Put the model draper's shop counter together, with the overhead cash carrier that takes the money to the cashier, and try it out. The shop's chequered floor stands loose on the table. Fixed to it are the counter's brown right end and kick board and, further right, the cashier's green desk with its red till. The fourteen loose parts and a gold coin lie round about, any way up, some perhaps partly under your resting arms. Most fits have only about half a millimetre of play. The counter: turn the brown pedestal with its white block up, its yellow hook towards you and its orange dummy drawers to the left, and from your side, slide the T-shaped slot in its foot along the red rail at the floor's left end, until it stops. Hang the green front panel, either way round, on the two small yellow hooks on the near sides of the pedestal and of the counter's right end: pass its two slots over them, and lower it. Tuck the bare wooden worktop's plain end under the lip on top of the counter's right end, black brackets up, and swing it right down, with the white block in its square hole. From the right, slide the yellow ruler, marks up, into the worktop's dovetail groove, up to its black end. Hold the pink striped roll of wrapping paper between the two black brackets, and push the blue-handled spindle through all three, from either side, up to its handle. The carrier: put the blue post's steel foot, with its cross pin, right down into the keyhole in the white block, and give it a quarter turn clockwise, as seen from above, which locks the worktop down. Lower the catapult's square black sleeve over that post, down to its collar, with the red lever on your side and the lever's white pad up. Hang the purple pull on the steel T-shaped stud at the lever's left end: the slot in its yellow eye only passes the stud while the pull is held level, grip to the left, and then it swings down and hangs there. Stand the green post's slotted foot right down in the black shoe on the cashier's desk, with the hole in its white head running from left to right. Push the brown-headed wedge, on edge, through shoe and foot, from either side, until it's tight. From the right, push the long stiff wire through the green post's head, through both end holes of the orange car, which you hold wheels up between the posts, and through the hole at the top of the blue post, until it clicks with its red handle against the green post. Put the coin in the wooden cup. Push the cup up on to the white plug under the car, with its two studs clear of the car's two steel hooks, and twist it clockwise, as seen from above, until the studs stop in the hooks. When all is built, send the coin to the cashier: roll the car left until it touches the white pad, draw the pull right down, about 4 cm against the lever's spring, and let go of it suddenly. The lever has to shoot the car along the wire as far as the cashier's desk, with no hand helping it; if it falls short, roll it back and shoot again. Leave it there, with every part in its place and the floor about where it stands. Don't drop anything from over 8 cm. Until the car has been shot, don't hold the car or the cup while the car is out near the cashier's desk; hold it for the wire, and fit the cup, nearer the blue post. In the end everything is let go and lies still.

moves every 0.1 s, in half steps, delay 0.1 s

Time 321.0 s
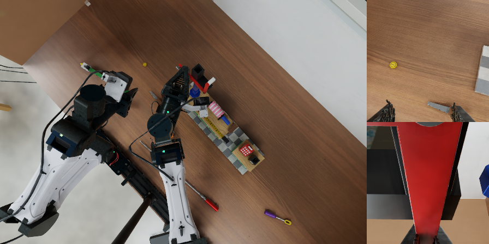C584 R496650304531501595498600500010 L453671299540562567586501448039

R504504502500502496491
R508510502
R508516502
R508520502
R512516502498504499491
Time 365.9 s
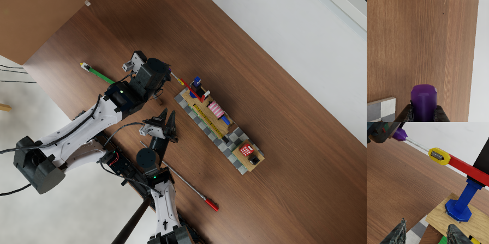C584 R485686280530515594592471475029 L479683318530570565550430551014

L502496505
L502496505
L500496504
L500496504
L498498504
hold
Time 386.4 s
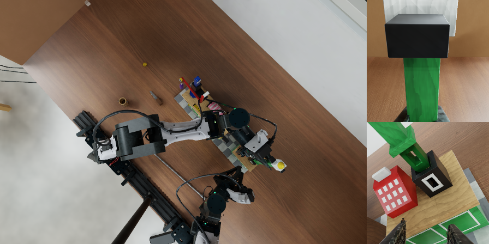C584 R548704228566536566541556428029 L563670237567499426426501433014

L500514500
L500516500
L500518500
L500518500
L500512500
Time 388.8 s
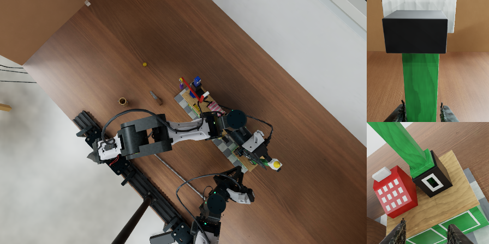C584 R548704228566536566541556428029 L563677237567500426426501433029

L500492500
L478472532501498494500
L458450561504498488500
L448448572503496490500
L447436574505496487500
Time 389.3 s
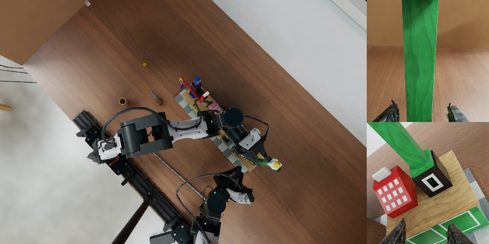C584 R548704228566536566541556428029 L559679243568501426427499432034

L460426524502498488500
L473428479499502493500
L477424467499502493500
L478420465499502493500
L476420473498500495500
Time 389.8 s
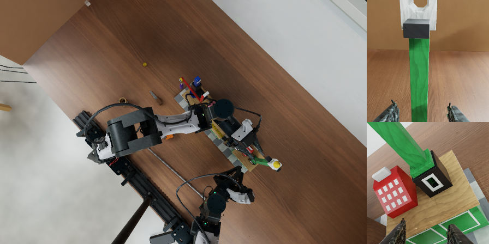C584 R548704228566536566541556428029 L554673244568499426426500432034

L475422480
L469418477496498498500
L464414474496498500500
L456402472492494502500
L451396473489492503500
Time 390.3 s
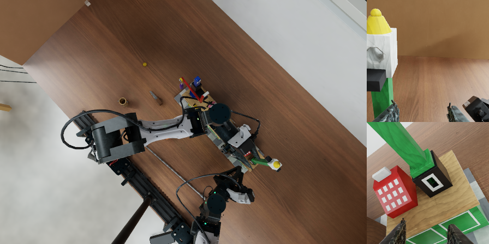C584 R548704228566536566541556428029 L548664239566499425425495434034

L432380479482482513500
L416372487475474525500
L408376532467454532500
L408386573463438535500
L421426600460428540500
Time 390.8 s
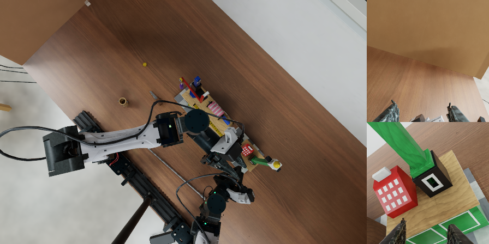C584 R548704228566536566541556428029 L530644236577505436441467426034

L435456617459422542500
L443464622460422535500
L446458625464422528500
L441470630465420527500
L439474631468420526500
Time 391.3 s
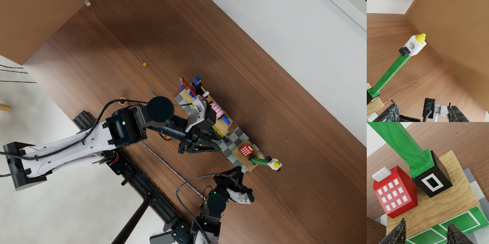C584 R548704228566536566541556428029 L518643255593522471490437423034

L431482629471418525500
L424488627472418523500
L416494623473416524500
L409498622476416523500
L403510616477416526500
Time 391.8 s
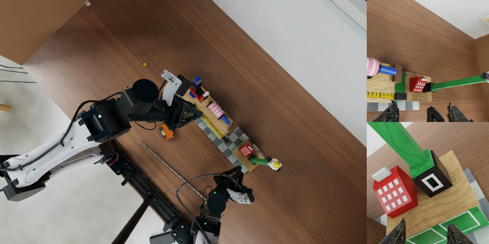C584 R548704228566536566541556428029 L503652278587548509546426450034

L400520614475416530500
L393524606477416531500
L391526600477416531500
L385528590478418532500
L385530583478420532500
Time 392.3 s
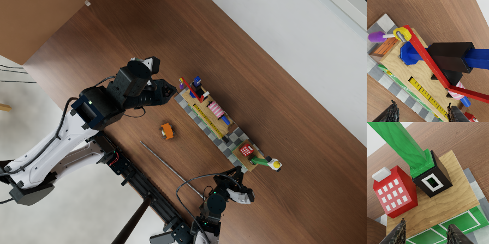C584 R548704228566536566541556428029 L480667297553578533581442505034

L388540573475422534500
L391548566472426535500
L407582550462434536500
L420614534455442537500
L462632516451460524500
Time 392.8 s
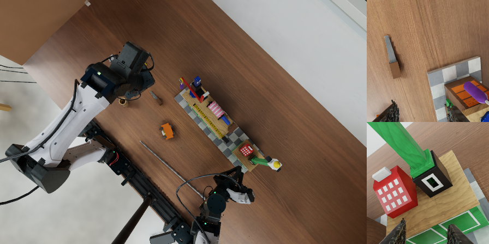C584 R548704228566536566541556428029 L463683305518596523582472551034

L496640500449476511500
L519620481459492505500
L531598467468502501500
L521548473483502498500
L516516483493502496500
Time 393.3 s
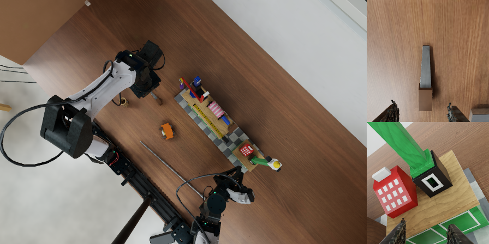C584 R548704228566536566541556428029 L463712303505600492578501563034

L506496497
L504494500
L503494499
L503494499
L503494499
L502494501
L502494501
L502494501
L502494501
L502494501
L499494502
L499494502
